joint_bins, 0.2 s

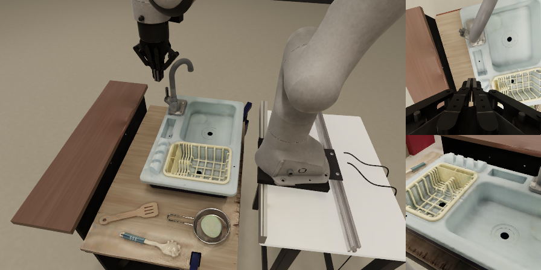R joints -2 -26 -7 -153 -2 128 50, 377 -57 276, 2 3 -100, -97 22 -1, 2. Camera 156 559 688, 10 -69 -71, -99 -16 1

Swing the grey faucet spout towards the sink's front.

125 126 119 134 120 121 106 0
